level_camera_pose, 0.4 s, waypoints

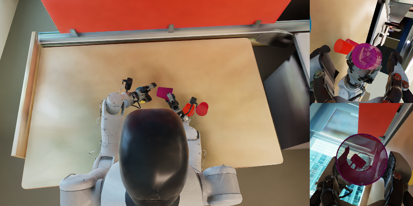R 79 1135 490, -45 -26 85, 8 94 33, 80. L -12 1131 512, 76 42 49, 30 -91 29, 89. Camera 1323, 0 93 36, 100 0 0
R520784372455474585508594533080 L497783378576542549530409529089

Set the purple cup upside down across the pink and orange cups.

R519784373455474585508594533069 L498783378579531553509409541088
